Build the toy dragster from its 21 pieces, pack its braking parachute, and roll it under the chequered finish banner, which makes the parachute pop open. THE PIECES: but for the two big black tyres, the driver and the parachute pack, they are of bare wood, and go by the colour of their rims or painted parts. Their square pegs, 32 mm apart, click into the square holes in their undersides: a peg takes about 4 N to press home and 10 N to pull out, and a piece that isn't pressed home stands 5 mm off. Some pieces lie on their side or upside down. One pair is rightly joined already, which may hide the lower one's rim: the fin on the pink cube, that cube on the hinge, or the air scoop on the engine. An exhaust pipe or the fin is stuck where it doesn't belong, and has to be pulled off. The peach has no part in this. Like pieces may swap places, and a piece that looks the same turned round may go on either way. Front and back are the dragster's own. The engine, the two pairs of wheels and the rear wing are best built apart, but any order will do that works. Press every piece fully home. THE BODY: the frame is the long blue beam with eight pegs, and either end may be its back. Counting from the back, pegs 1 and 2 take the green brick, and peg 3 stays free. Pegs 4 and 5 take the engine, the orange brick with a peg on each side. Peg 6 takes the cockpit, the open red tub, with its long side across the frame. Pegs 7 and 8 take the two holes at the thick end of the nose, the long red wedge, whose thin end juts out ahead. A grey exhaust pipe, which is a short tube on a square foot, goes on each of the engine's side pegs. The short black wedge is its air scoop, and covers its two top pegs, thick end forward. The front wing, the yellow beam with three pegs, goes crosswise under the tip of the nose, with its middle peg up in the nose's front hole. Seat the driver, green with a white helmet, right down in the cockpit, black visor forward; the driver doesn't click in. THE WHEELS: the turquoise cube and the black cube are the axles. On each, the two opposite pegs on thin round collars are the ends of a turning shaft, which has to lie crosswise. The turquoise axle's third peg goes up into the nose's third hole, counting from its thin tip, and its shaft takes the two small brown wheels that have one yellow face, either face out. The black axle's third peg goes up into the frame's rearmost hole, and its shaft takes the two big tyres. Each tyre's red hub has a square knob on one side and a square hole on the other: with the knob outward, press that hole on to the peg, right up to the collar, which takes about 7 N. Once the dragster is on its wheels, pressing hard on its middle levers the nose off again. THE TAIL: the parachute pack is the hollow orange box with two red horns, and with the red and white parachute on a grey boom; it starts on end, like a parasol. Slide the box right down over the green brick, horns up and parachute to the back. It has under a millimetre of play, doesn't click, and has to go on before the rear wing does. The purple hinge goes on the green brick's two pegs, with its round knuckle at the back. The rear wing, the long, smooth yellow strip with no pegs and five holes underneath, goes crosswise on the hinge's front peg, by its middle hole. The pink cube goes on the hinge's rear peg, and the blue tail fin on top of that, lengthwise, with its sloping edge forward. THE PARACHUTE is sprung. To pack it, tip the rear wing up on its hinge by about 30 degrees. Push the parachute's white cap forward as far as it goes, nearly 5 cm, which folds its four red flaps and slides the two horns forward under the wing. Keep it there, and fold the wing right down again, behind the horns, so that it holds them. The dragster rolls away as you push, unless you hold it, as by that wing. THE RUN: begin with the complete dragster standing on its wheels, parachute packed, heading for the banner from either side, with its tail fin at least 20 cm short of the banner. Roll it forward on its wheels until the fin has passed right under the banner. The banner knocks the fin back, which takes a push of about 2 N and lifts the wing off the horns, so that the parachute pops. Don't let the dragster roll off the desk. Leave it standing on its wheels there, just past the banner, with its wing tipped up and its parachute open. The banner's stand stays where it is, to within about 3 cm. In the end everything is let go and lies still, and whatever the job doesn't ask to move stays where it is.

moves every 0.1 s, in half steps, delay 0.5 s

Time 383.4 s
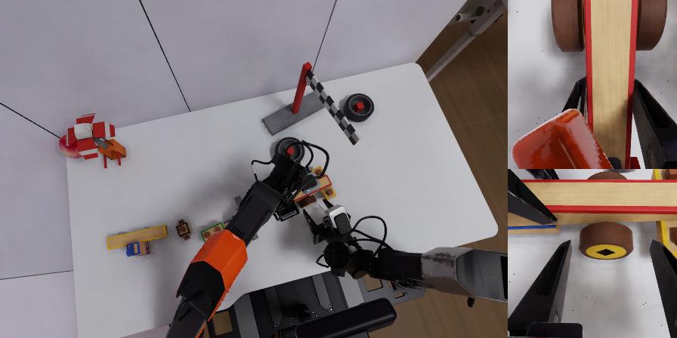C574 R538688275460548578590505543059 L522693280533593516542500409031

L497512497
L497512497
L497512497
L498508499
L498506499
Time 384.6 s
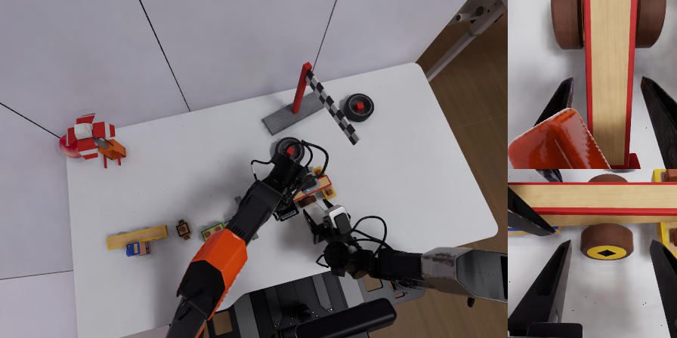C574 R538688275460548578590505543059 L521693280532594515542500409052

R498482492493502498500 L455460467498500501506
R498478499491502496507 L452456463502500499513
R497478503488504495507 L449464458502500499513
R494478508489506497500 L451472460502498499507
R489482526483508492514 L449474460502498499506
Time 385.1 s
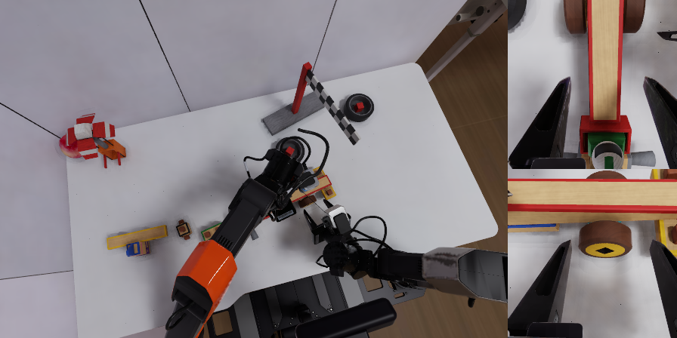C574 R538689275462550578590503543059 L517681278533593515542500409059

R485486544478510489513 L446476455500500500506
R485488544483512492507 L456482462
R485500556483512490515 L470486473
R481508567480510489515 L478492479
R479508581481512491509 L478494479
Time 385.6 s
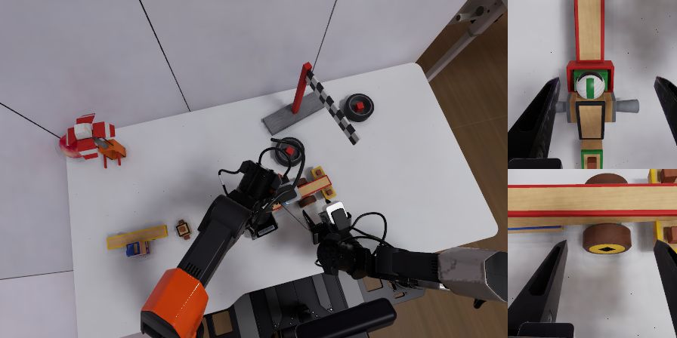C574 R537684274467559573592502540068 L506673269533593516542500409075

R481518580481512491500 L486496487
R481524580481512491500 L494496493
R481528582481512493500
R488524555488510493500
R491526548490508494500
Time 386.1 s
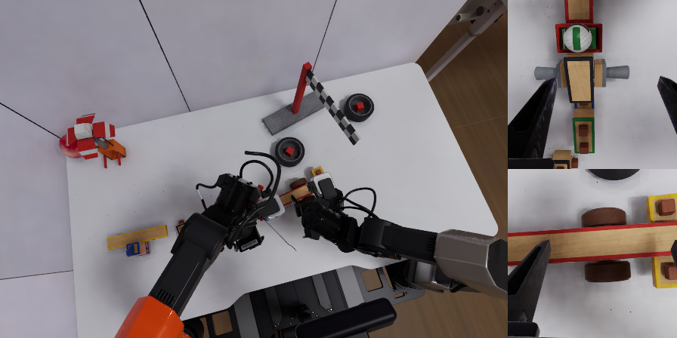C574 R533681286475572565594503533091 L498670262533593516542500409079

R488526545488506495500
R489524549489506497500
R493526541491506496500
R495524533493504496500
R495520526493504496500
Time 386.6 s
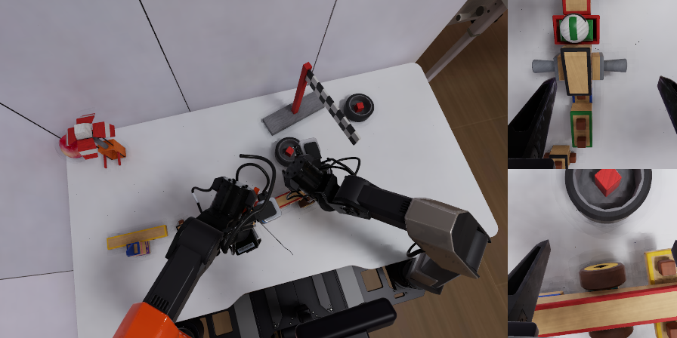C574 R528683301483581556597503526092 L496669261533593516543500410079

R496518524495502497500
R498518521495502497500
R499516519495502497500
R497516519495502497500
R497516518496502499500
